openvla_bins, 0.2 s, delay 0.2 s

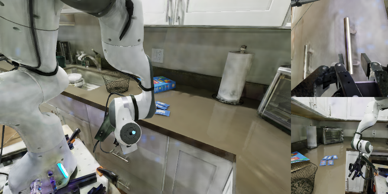R -139 189 780, -27 21 94, 40 -86 31, 33. Camera 430, 2 -90 -44

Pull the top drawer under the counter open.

126 129 133 128 128 128 96
